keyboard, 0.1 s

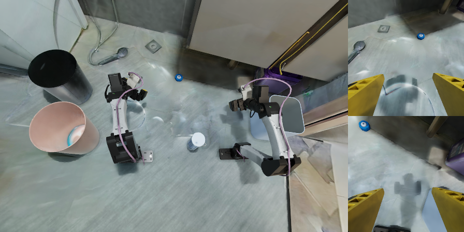R 463 827 411, -4 83 55, 94 -15 30, 94. L -128 847 484, 42 64 64, 84 1 -55, 94. Camera 1045, 9 93 35, 100 -10 0

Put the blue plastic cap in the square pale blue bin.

R> a9 f8 w5 i1 q1
